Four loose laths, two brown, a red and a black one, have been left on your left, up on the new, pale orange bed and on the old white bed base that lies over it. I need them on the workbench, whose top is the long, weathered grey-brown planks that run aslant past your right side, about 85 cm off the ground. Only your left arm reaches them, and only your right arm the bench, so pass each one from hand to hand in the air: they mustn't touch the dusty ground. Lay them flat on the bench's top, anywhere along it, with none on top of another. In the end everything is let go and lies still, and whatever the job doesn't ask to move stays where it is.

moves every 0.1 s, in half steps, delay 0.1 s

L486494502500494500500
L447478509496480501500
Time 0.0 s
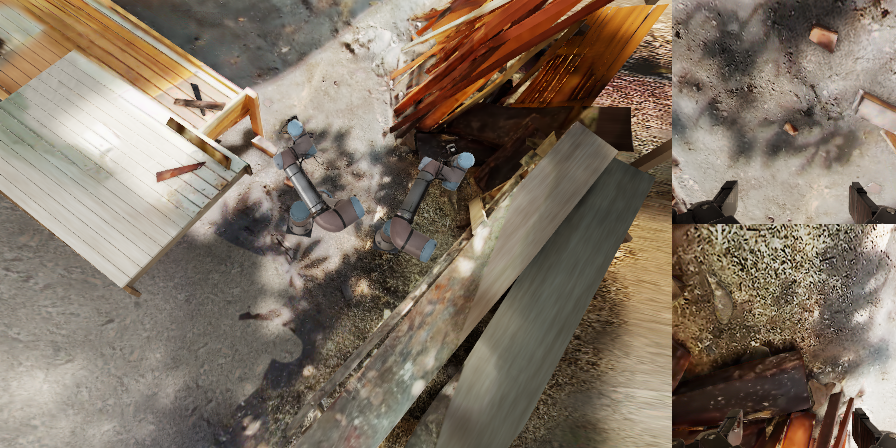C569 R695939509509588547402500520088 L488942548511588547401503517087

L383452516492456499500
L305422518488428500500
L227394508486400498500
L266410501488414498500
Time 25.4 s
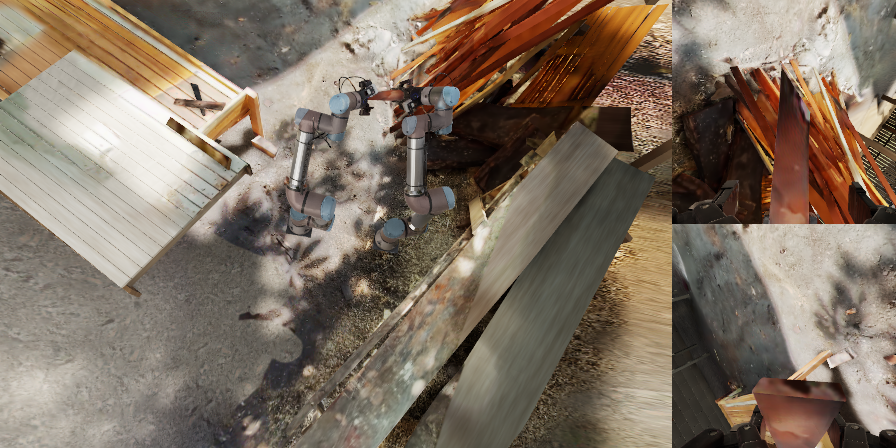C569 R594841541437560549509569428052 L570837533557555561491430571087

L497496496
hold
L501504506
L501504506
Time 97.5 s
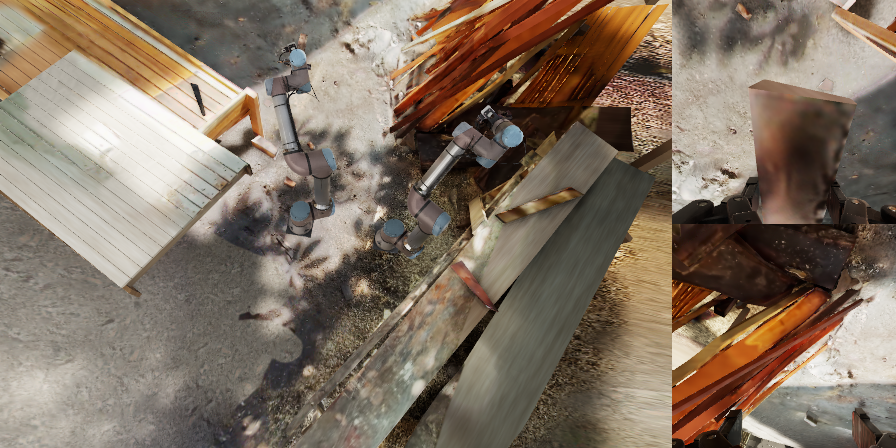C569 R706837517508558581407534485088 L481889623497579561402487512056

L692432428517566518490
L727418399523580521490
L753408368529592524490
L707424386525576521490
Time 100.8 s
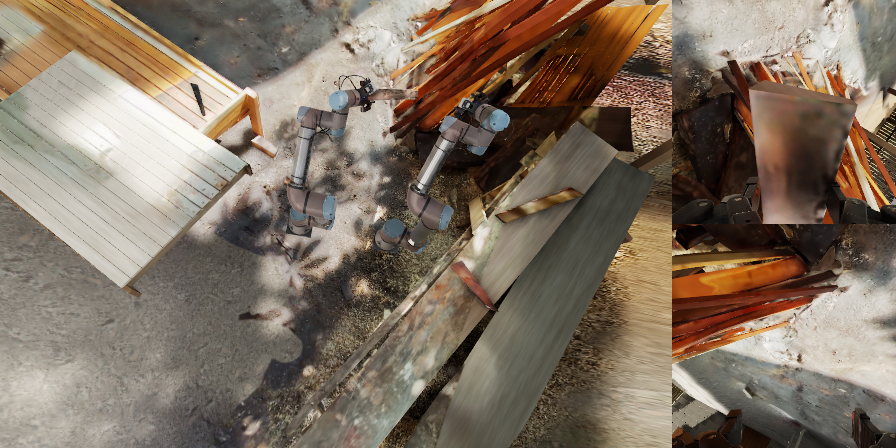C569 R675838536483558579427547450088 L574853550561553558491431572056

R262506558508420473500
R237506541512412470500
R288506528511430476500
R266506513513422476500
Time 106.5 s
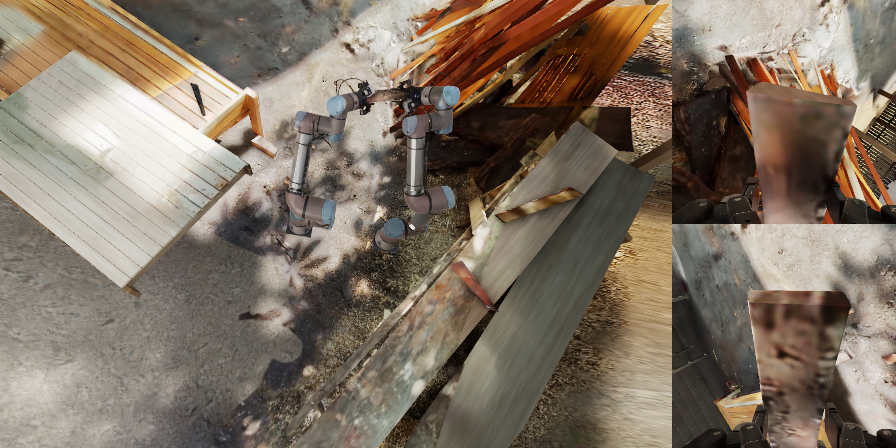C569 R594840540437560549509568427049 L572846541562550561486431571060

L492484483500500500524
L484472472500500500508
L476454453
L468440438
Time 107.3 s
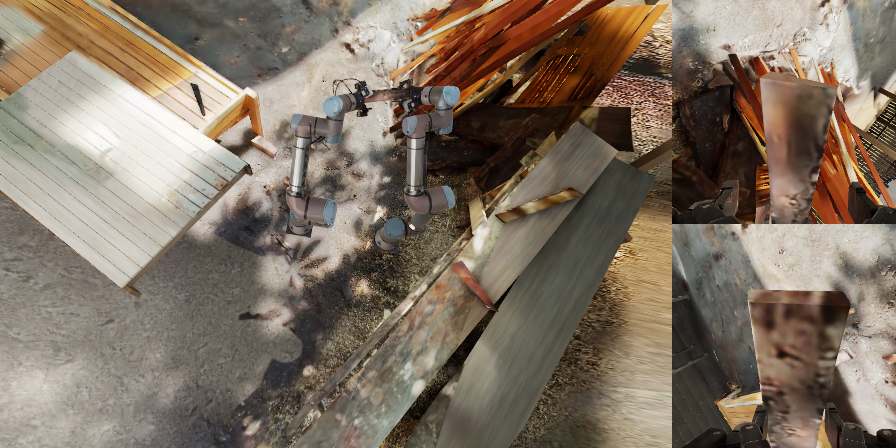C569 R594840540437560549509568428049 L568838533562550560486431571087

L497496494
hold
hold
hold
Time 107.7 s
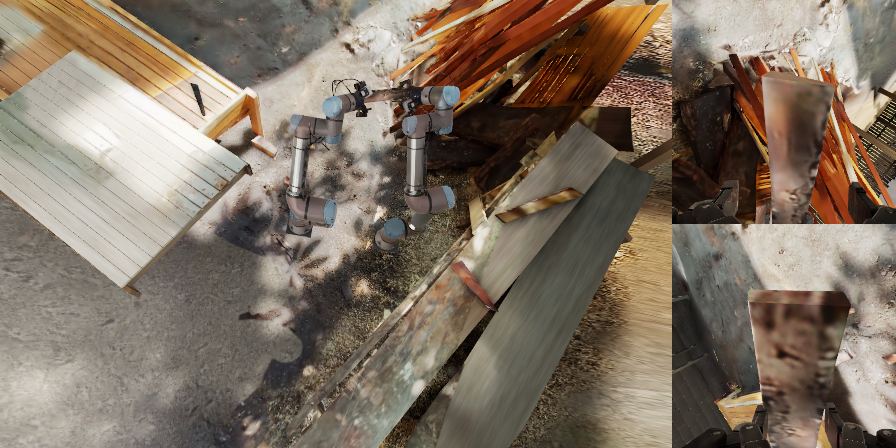C569 R594840540437560549509568428049 L567837532562550560486431571087

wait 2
R513502506498506500490
R548506526494522503490
R606510552489546506490
R674516578481574511490
R746522592476602517490
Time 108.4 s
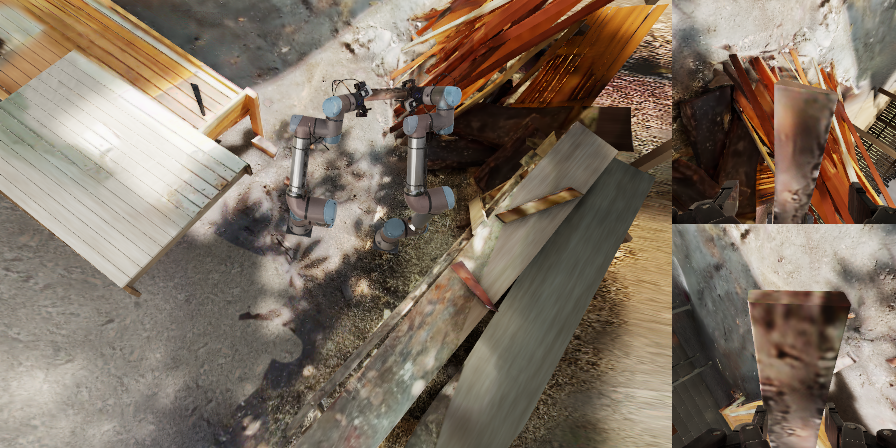C569 R600841543441561553502567426049 L567837532562550560487431571087

R712518575482586515490
R761520568481604521490
R805520550483618524490
R753516535487596520490
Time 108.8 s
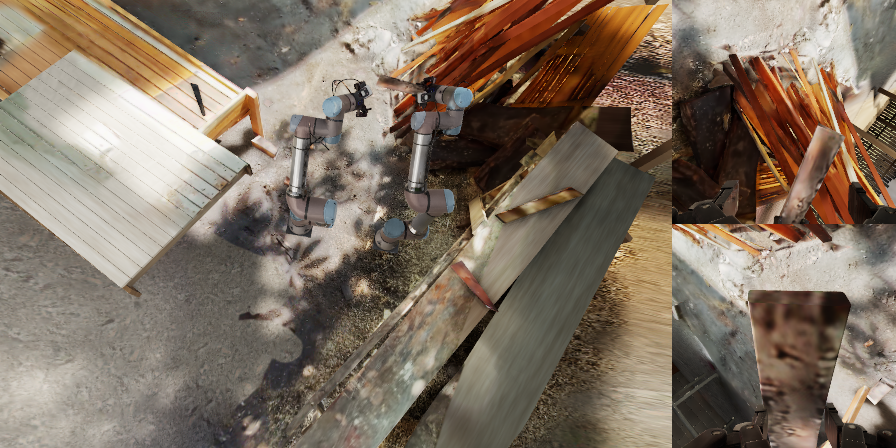C569 R627843553460563567469559426049 L567837532562550560487431571087

R796516513487610526490
R720512501492582519490
R758512482495594523490
R779512459497604525490
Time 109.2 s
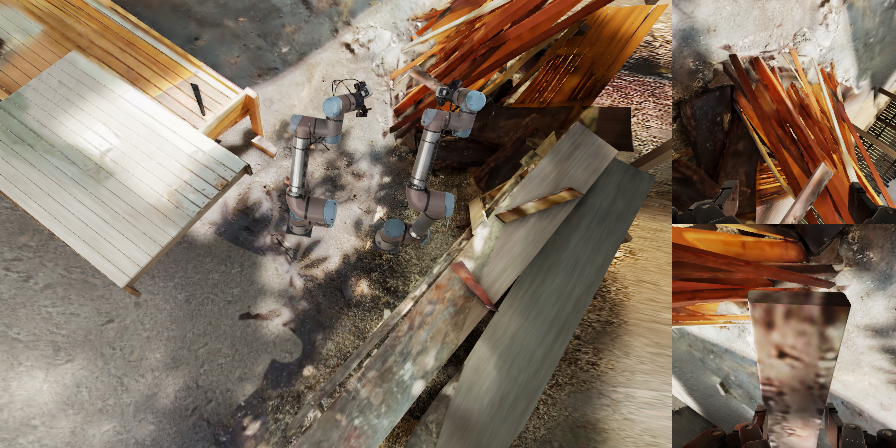C569 R659845556485564575435551444049 L567837532562550560487431571087

R727510462499584520490
R733508445501586522490
R708508440503578520490
R670506445502564516490
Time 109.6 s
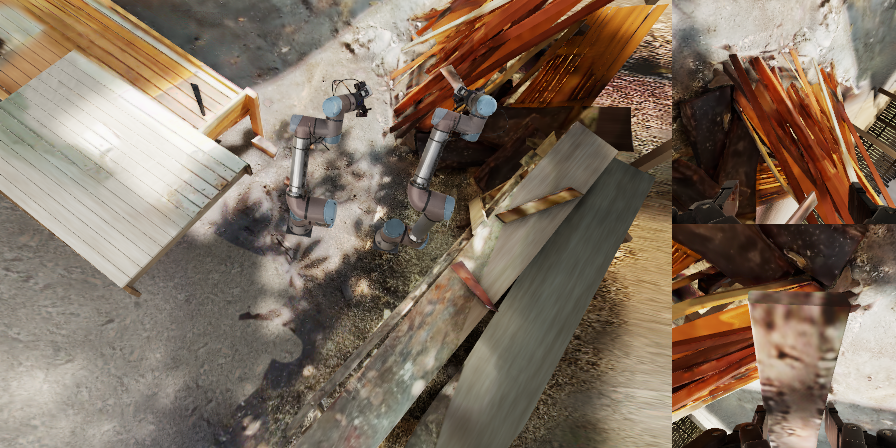C569 R689846551508565576414544472049 L567837532562550560486431571087

R621504458503546510490
R573502472503528506490
R538502485501514504490
R519502493500508502490
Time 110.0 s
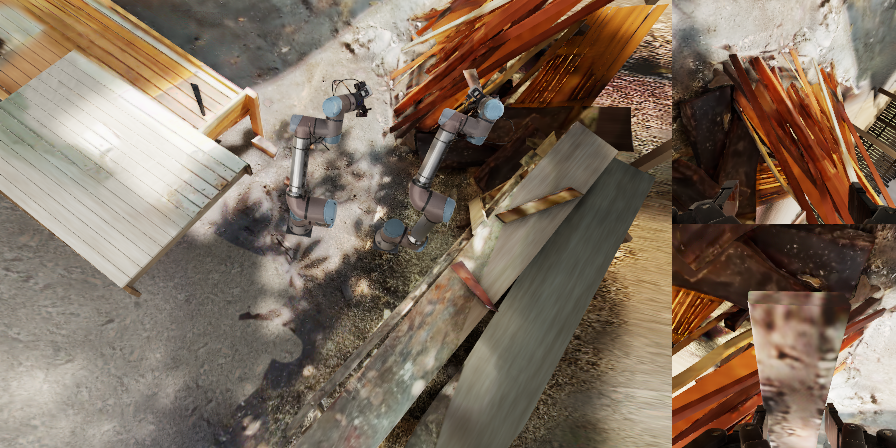C569 R705846546521564573408539492049 L567837532562550560486431571087

R510502497
R504502499
hold
hold
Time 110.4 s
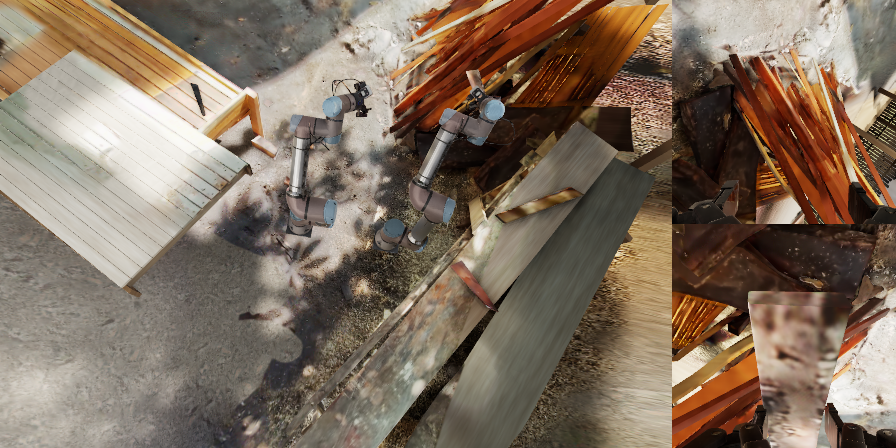C569 R707847545523565573408539494049 L567837532562550560487431571087

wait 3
R513500494500504502490
R557500474503520506490
R621502440505546509490
R691504392510576517490
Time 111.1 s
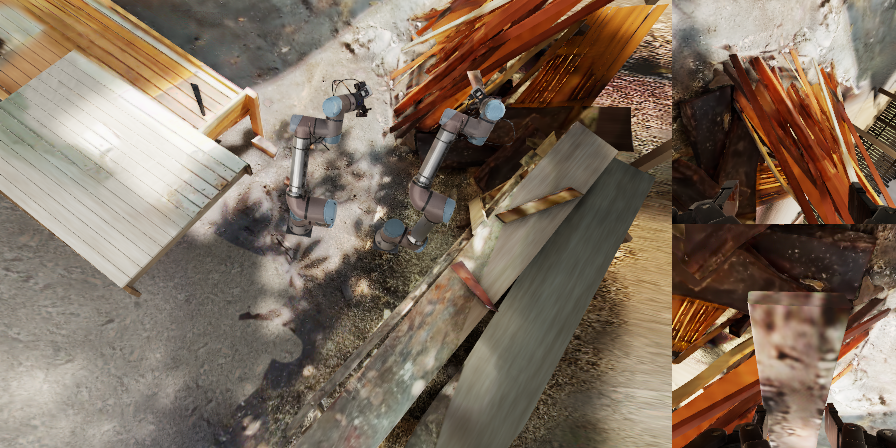C569 R709847544524565572407538497049 L567837532562550560486431571087

R755504337517604520490
R715504356514590516490
R743502308520606517490
R678500349516578512490
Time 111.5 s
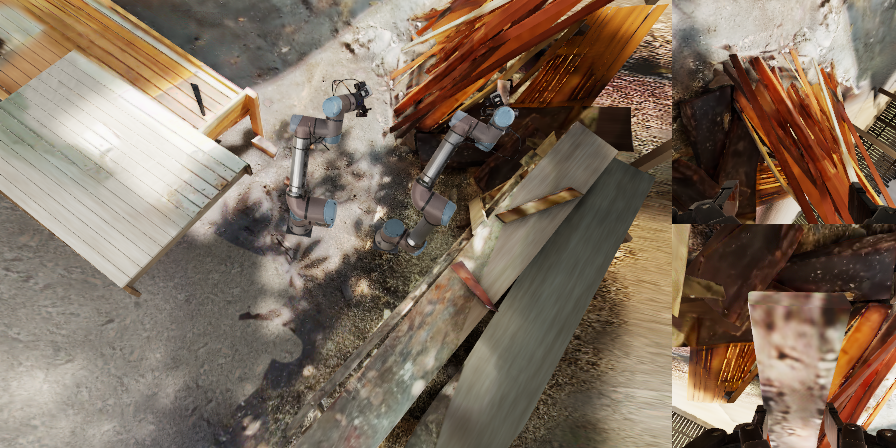C569 R734848530543564563410531531049 L567837532562550560486431571087

R705500295522598515490
R654500338517574510490
R680500278524594511490
R634500325519572508490
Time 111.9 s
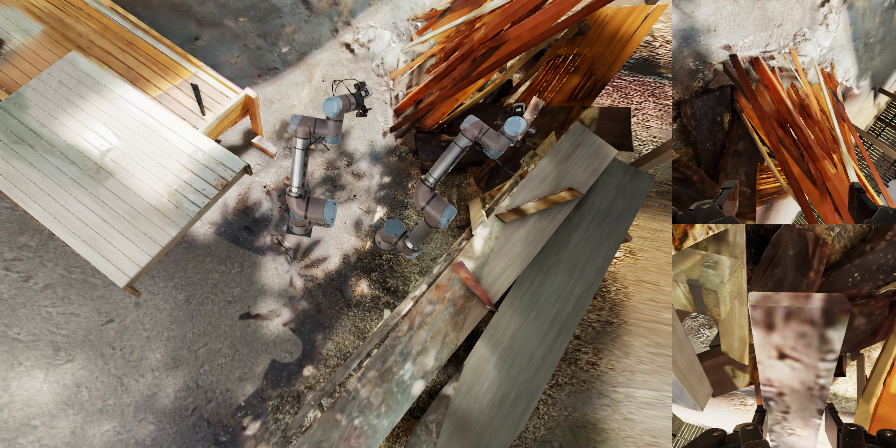C569 R757848509561563549426522564049 L567837532562550560486431571087

R653498268525590507490
R613498319521568503490
R621498274525582503490
R615496255526586501490
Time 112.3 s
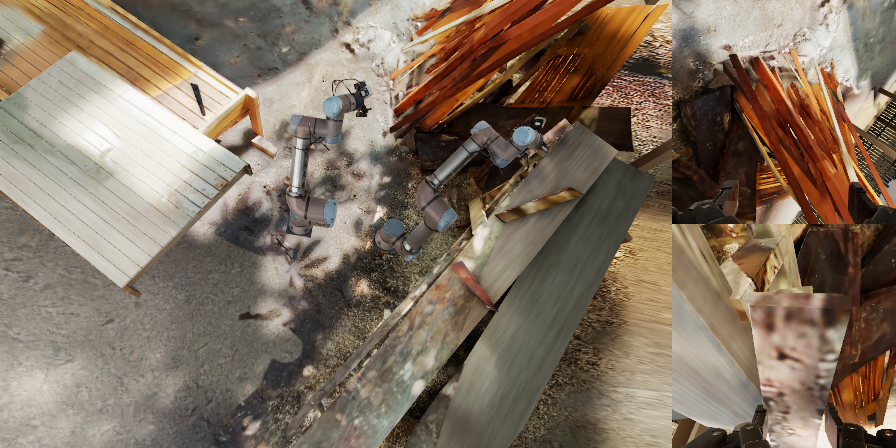C569 R774848485572561532451513586049 L567837532562550560486431571087

R588496299522570499490
R577496304522566499490
R554496346516552498490
R536498392512536498490
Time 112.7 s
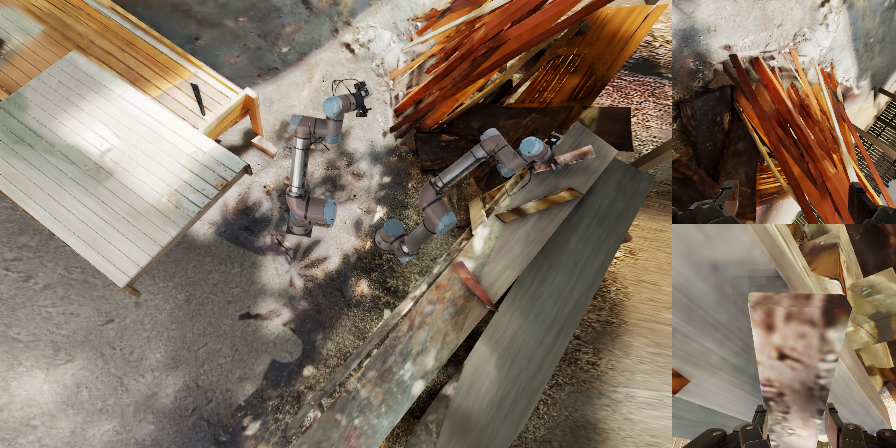C569 R786848460579559514479504598049 L567837532562550560486431571087

R521498431508524499490
R511498462504512499490
R506498481502506500490
R503498490
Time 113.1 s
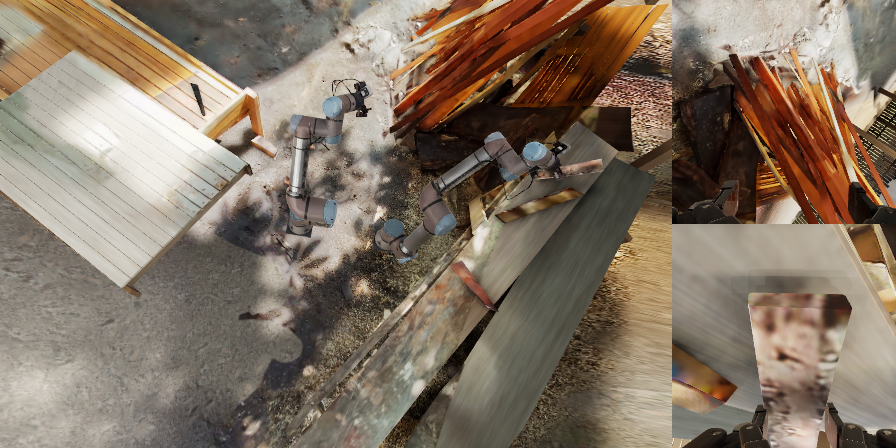C569 R789848450581558507491501600049 L567837532562550560486431571087

R501498494
R501500496
hold
hold
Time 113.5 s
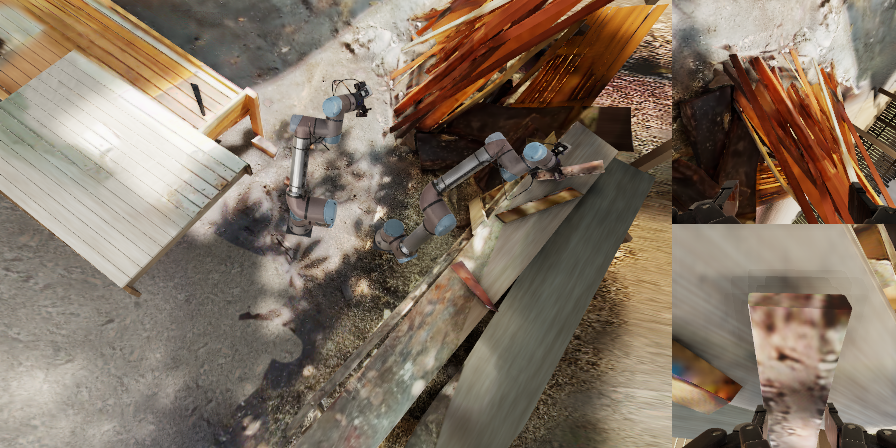C569 R790848449581558506492500600049 L567837532562550560486431571087

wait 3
R498508502501500504490
R499516504499500508490
R499524504500500514490
R497528504500500516490
R497532504500502518490
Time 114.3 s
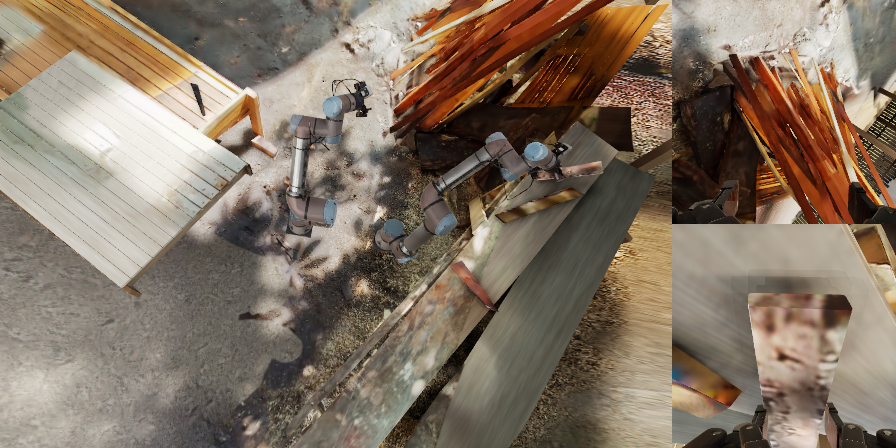C569 R790849449579561506492500600049 L567837532562550560486431571087

R497532504501502520490
R499532504500502518490
R499530504500500518490
R498528502500500516490
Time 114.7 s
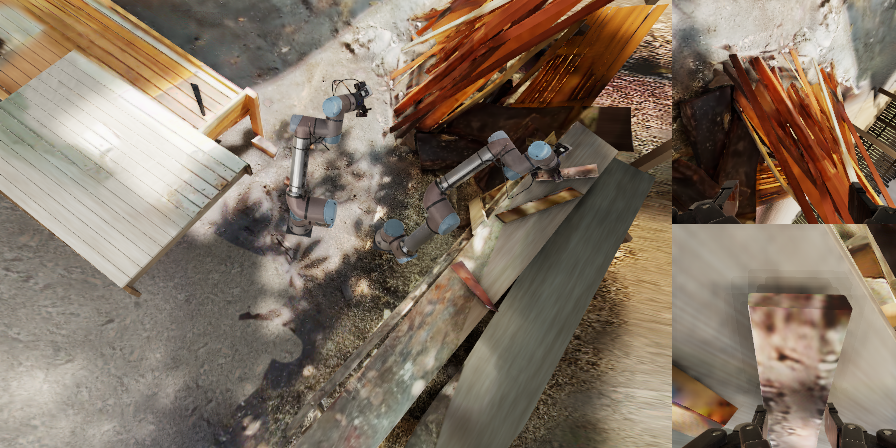C569 R789853449574567506493500600049 L567837532562550560486431571087

R498524502500500512490
R498522500499500508490
R500520500
R500518500
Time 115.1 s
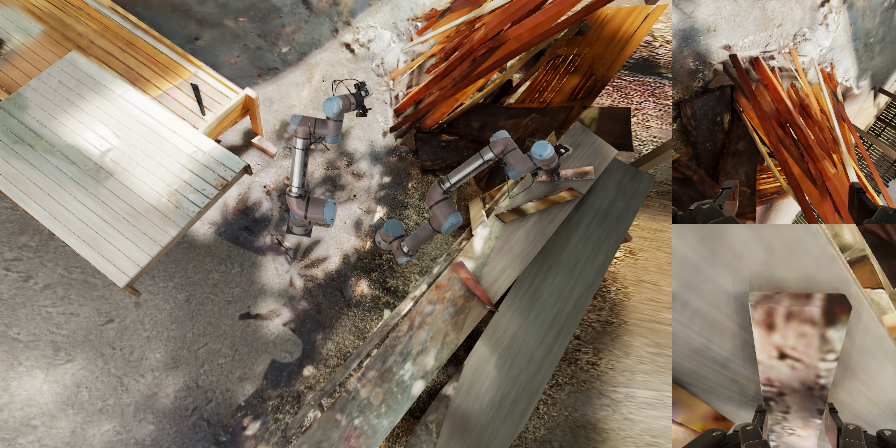C569 R789856450571570505493500600049 L567837532562550560486431571087

R500520500
R500500500500500500490
hold
hold
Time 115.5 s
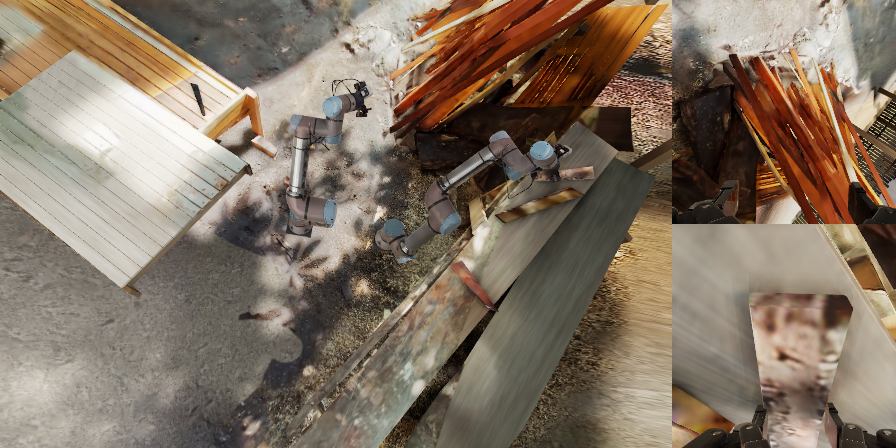C569 R789856449571570506493499600049 L567837532562550560486431571087

hold
hold
R500496500500500500528
R500494500500500498528
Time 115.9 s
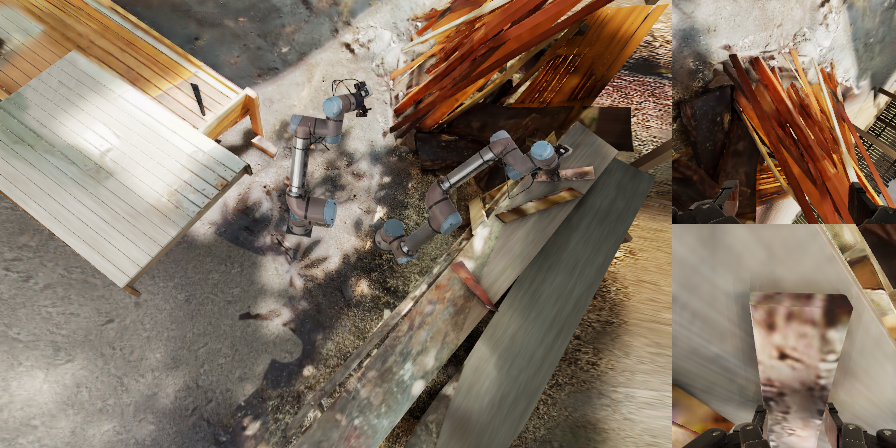C569 R789856449571570506493499600049 L567837532562550560486431571087

R498492500500500498528
R498492500500500498528
R490468499501500490522
R482446498502500482507
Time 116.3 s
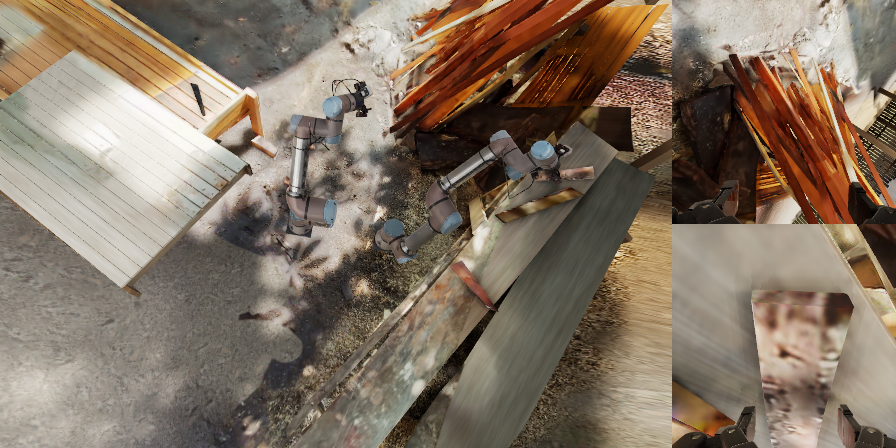C569 R789855449571570505493500600073 L567837532562550560487431571087

R471422498502500471500
R465406497503500465500
R463400497503500463511
R461398497503500463512
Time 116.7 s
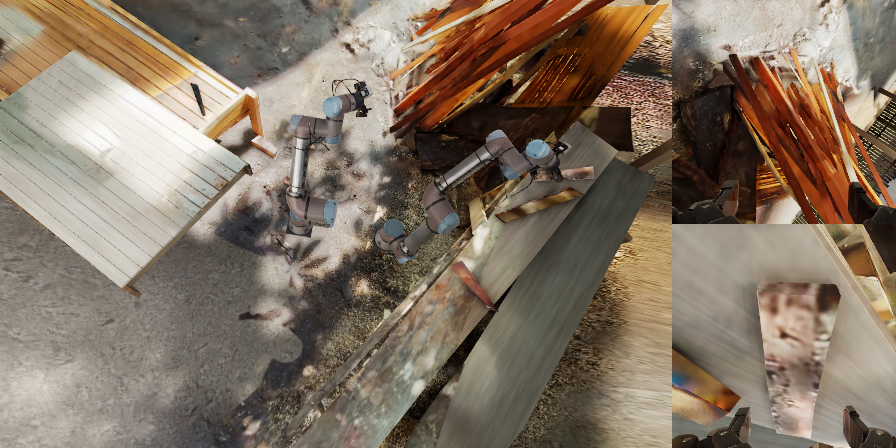C569 R787847449578562506493500600076 L567837532562550560487431571087

R469422498502500471512
R480446499502500482511
R488470500501500490500
R492484499
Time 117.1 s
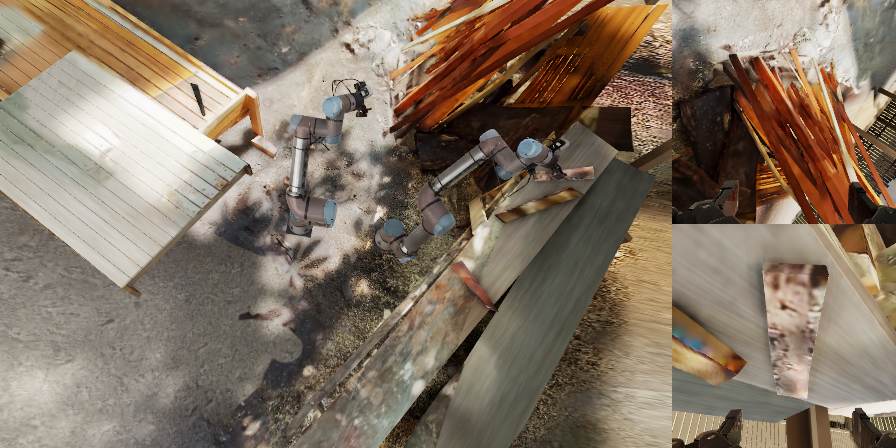C569 R783837449585552507493499600088 L567837532562550560487431571087

R496492501
R496496501
hold
hold
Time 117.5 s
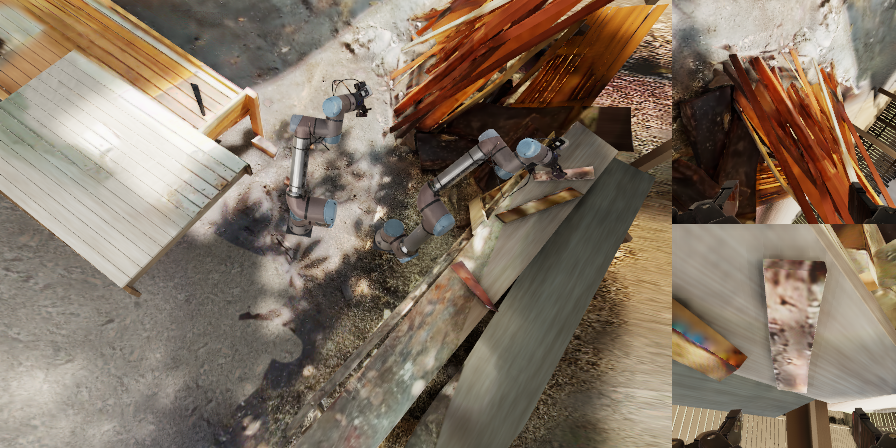C569 R783836449586551507493500600088 L567837532562550560487431571087

hold
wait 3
R496502517498494500500
R482504563492480501500
R457508633484456502500
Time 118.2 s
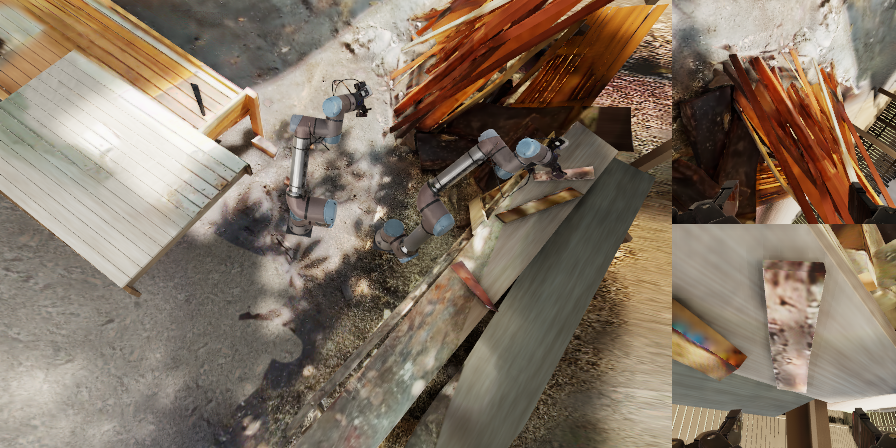C569 R782836449586551507492500600088 L567837532562550560487431571087

R423514712472426502500
R378518783462400501500
R390516737468414500500
R350518768463398497500
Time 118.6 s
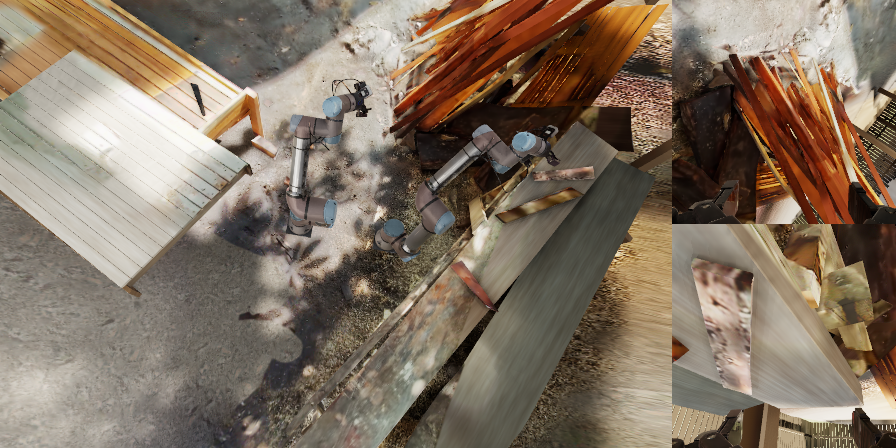C569 R775837471581553523467509594088 L567837532562550560487431571087

R381512695473424497500
R335514728469404492500
R369510671477426493500
R319512704474406487500
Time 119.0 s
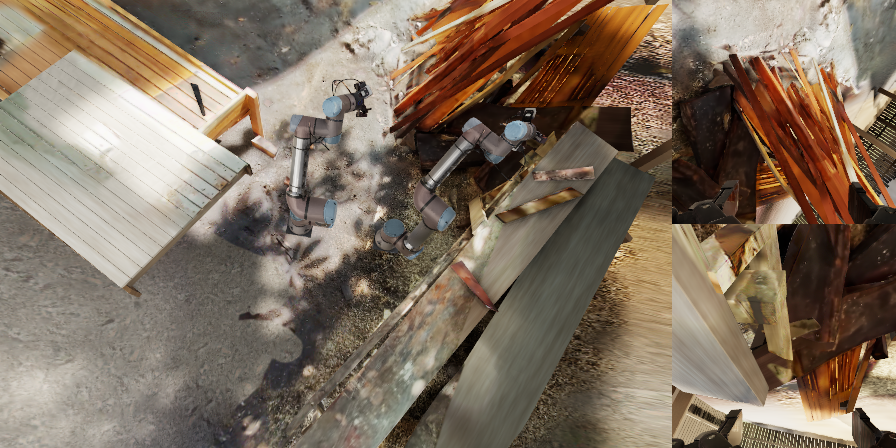C569 R759839499569557544436521574088 L567837532562550560487431571087

R357510652481428490500
R309512675478410487500
R276512679478400483500
R313508642482418484500
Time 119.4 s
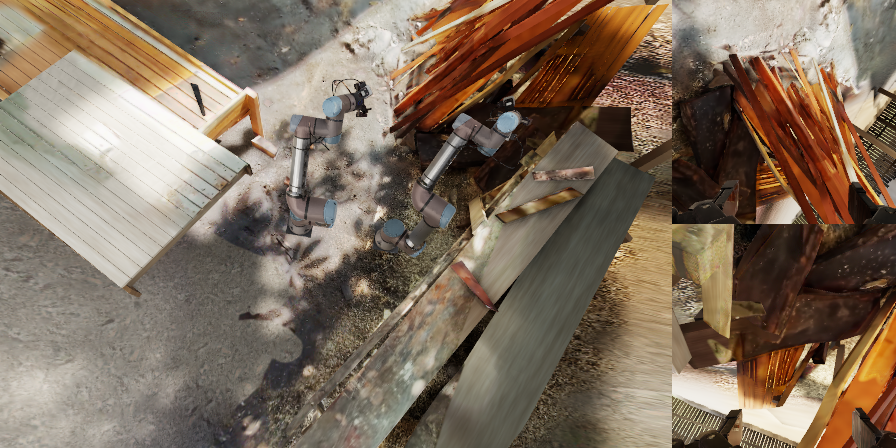C569 R739840520554559560416530545088 L567837532562550560487431571087

R300508634484416484500
R315506609486424484500
R344504585490436487500
R387504557493454491500
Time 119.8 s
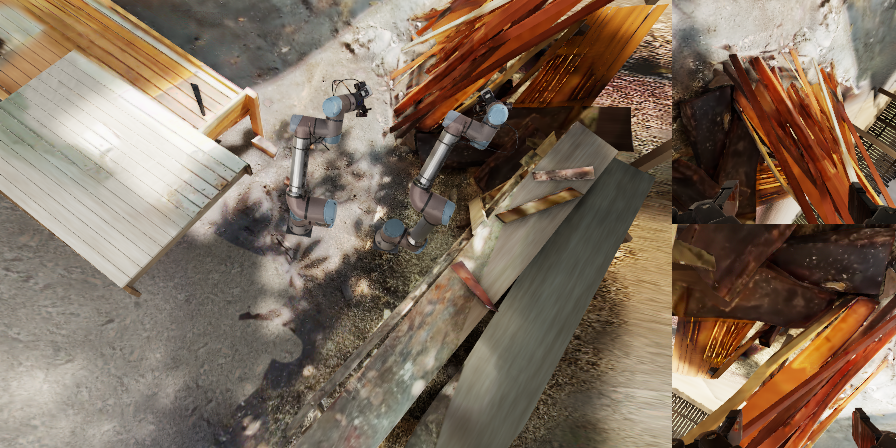C569 R716841537534561572408538511088 L567837532562550560487431571087

R430502534495472495500
R462502517497484496500
R481500509500492498500
R490500503
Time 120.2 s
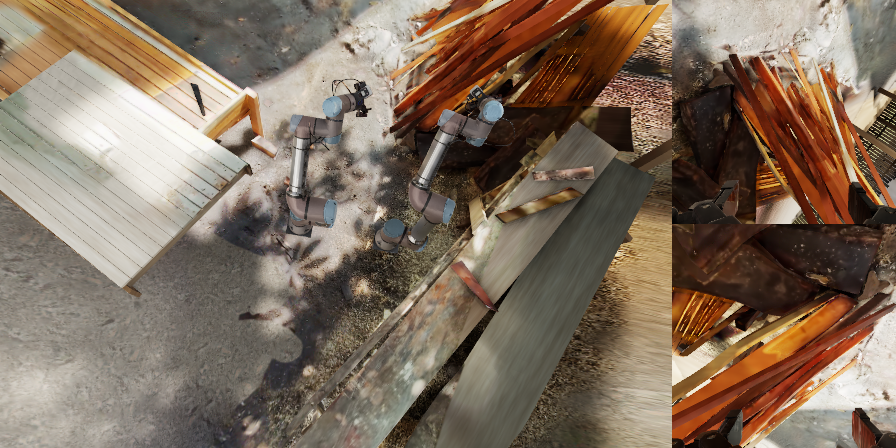C569 R705842543525562575409541496088 L567837532562550560487431571087

R496500501
hold
hold
hold
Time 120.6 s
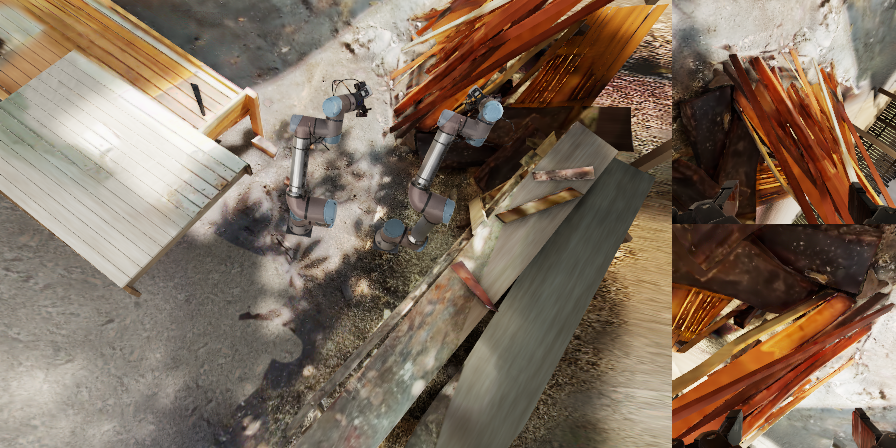C569 R704842543524561575409542495088 L567837532562550560487431571087

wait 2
L491504523498496500500
L465518585492482497500
L419540680481460494500
L346568787470432490500
L360560753474440489500
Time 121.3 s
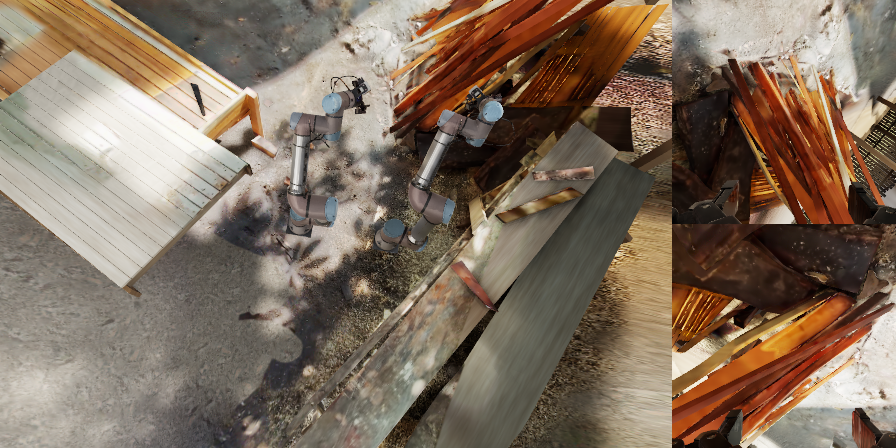C569 R704842543524561575409542495088 L564839541558552563481434572087

L386548693481452492500
L322572742474438489500
L355558685481450490500
L244602772470422484500
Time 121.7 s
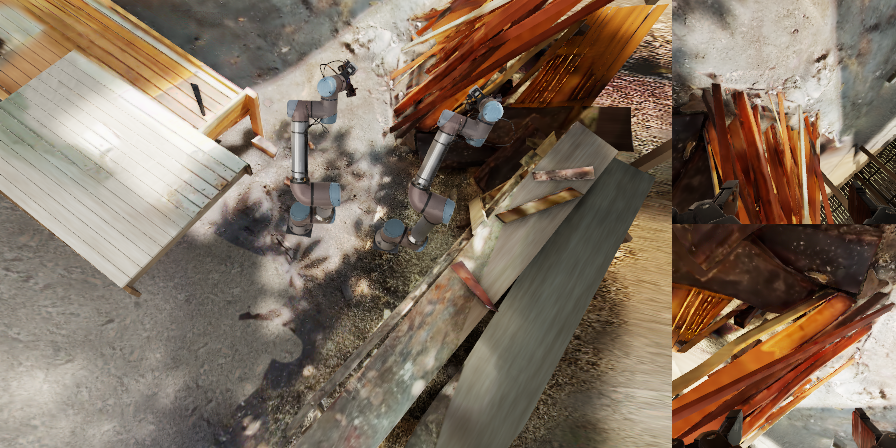C569 R704842543524561575409542495088 L547847570544557569461443572087

L285586716476436487500
L328568664483450490500
L221610711476428483500
L273590661482442486500
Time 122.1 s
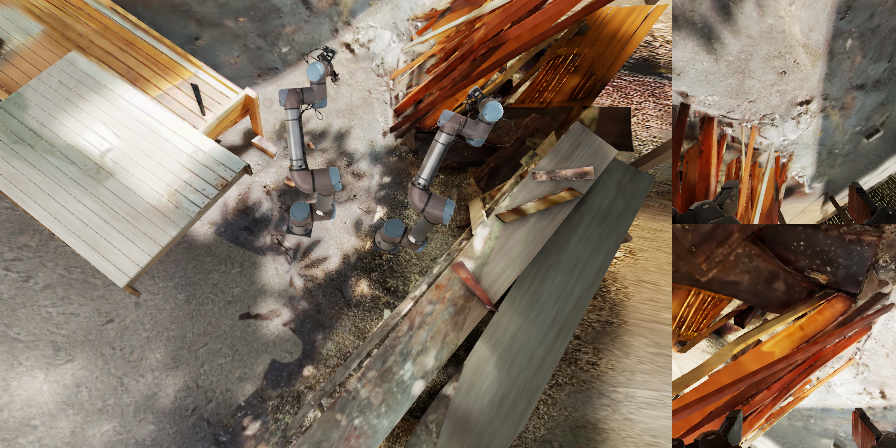C569 R704842543524561575409542495088 L522857597528562573440452564087

L311572628485454490500
L187624665480426483500
L243602627484440486500
L287584599487452490500
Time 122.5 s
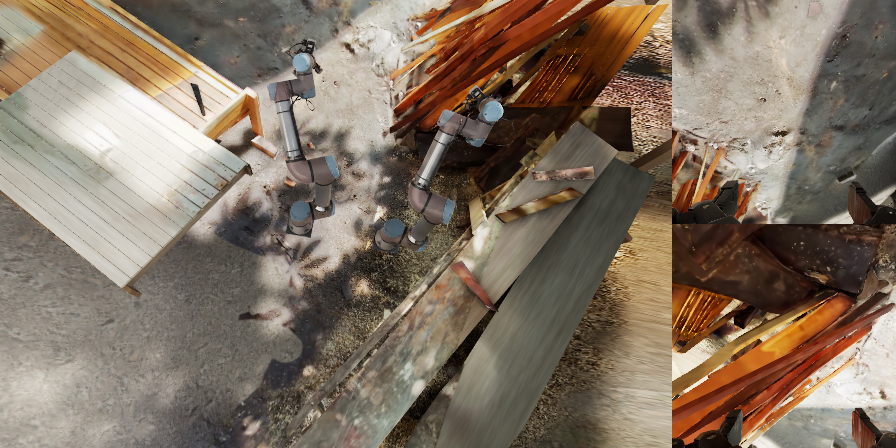C569 R704842543524561575409542495088 L494868616514567573423461551087

L158640614482426482500
L223614585486440486500
L273592565488450487500
L149650559483426482500
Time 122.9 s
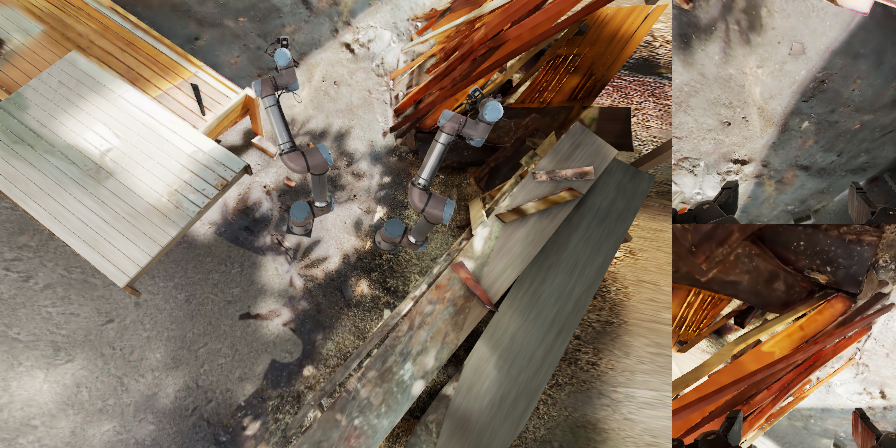C569 R704842543524561575409542495088 L461882630500572570410469532087

L217620540488440485500
L268598527490452489500
L156654505486428484500
L225624496490444487500
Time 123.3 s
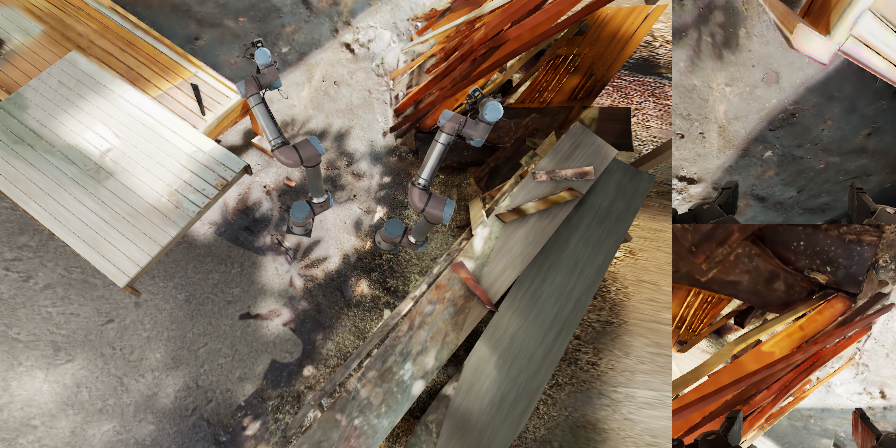C569 R704842543524561575409542495088 L428896635488576564403476510087

L277600493492454489500
L186648461490434485500
L253618462492448489500
L302596466493458491500
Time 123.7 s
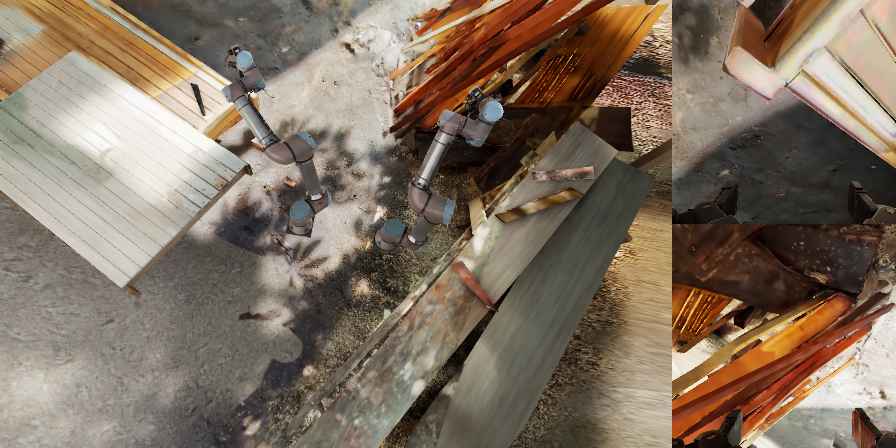C569 R704842543524561575409542495088 L395911634478579557402481488087

L231636433492444487500
L291606443495456491500
L225644407492440487500
L288614423495454491500
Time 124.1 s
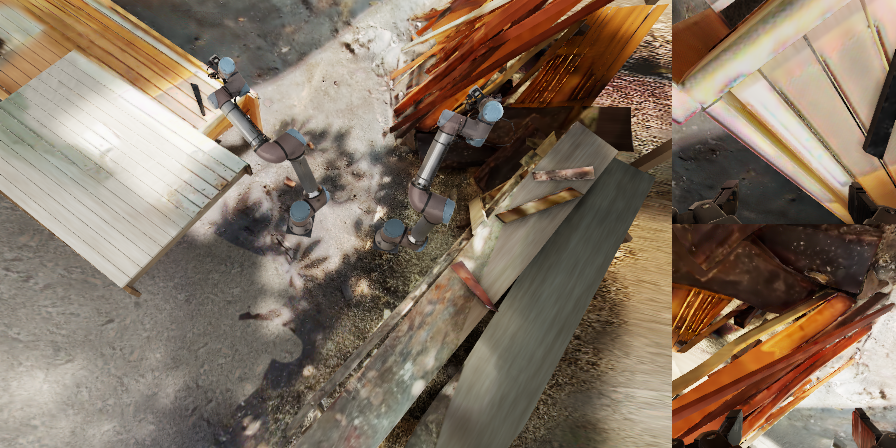C569 R704842543524561575409542495088 L367926628471582549406485469087

L278622407495450491500
L317604415495458493500
L366576435497470494500
L413550455497480496500
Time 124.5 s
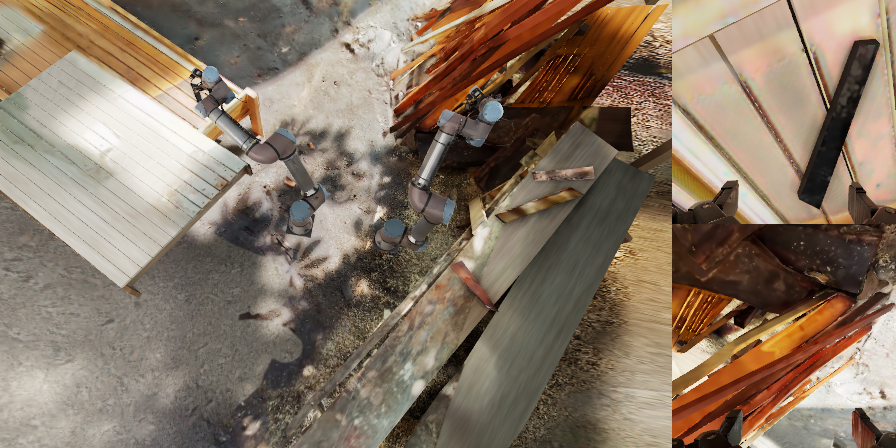C569 R704842543524561575409542495088 L341940618465585540414488451087

L452528474498488498500
L474514487
L487506494
L494502497
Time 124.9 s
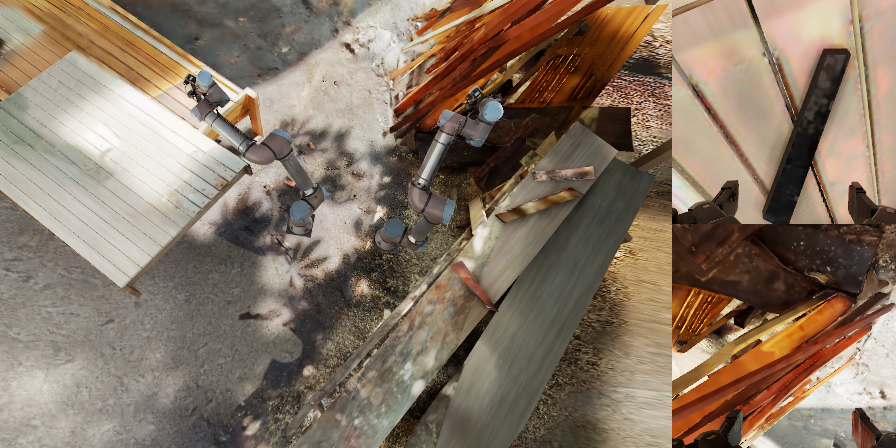C569 R704842543524561575409542495088 L333944614464585537417488445087

L496502499
hold
hold
hold
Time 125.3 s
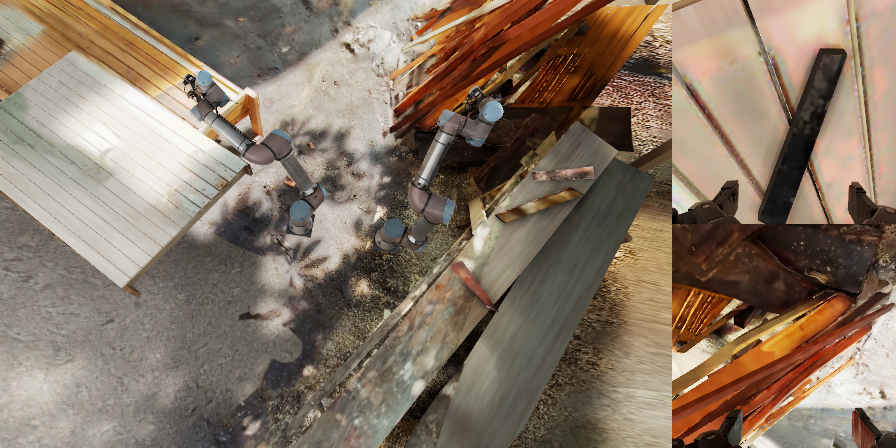C569 R704842543524561575409542495088 L332945614463586537417488445087

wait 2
L500506500498500498472
L498514498496500497472
L494522497493500495472
L494524497491500495490
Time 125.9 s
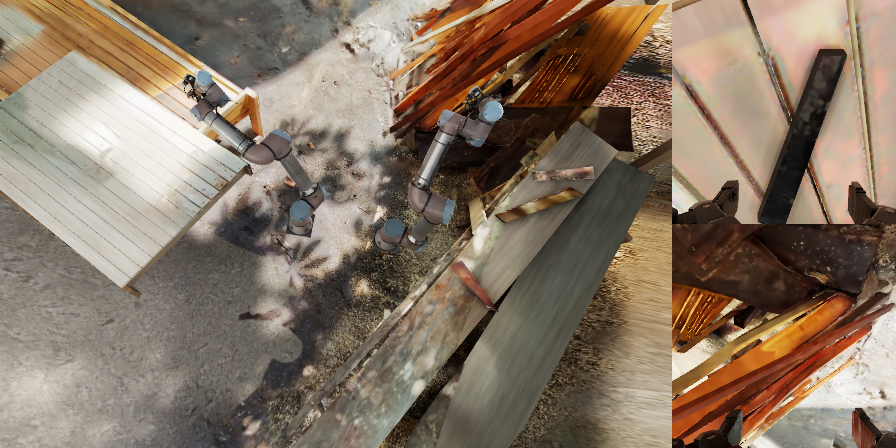C569 R704842543524561575409542495088 L332945614464586536417488445079

L491526495491498493488
L489528495489498493500
L489528495489498493500
L491526495491498493500
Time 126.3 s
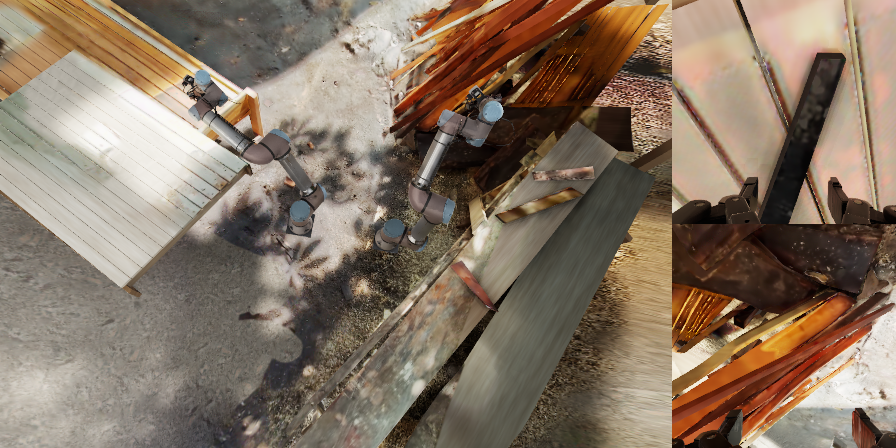C569 R704842543524561575409542495088 L331948613466588532417488445059

L494526497493498495500
L496526499
L498526500
L498524500
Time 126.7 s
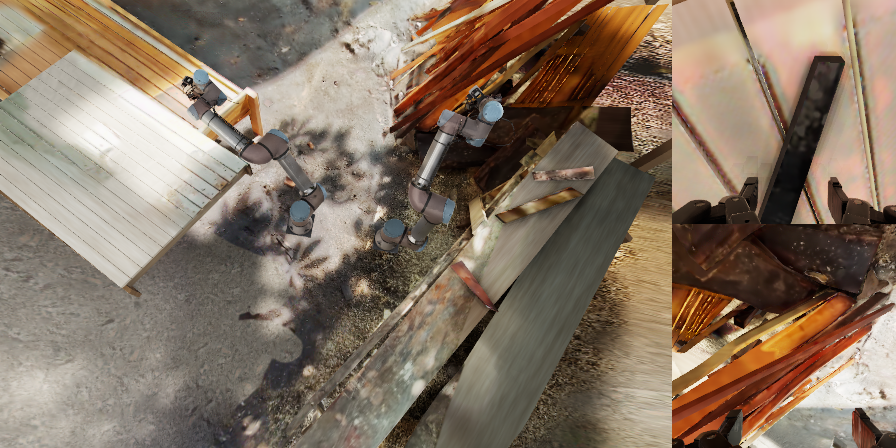C569 R704842543524561575409542495088 L330951613468590529418489445059

L500524500
L500522500
L500518500
L502512500
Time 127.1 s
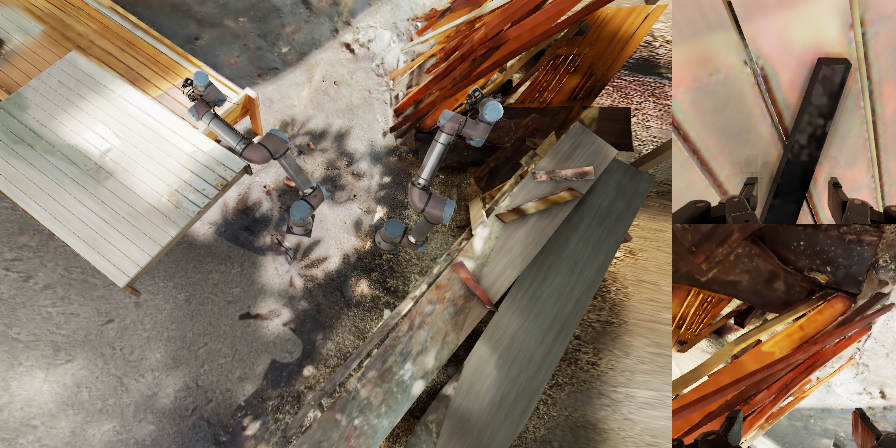C569 R704842543524561575409542495088 L330955613468590529418489444059

L502510500
L502508500
L502506500
L502506500
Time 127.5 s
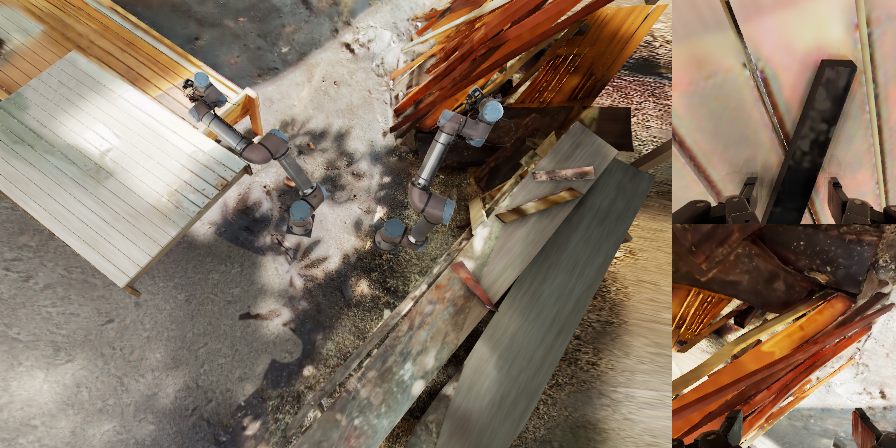C569 R704842543524561575409542495088 L330957613468590529418489444059

L500506500
L500504500
L500506500
L502508500
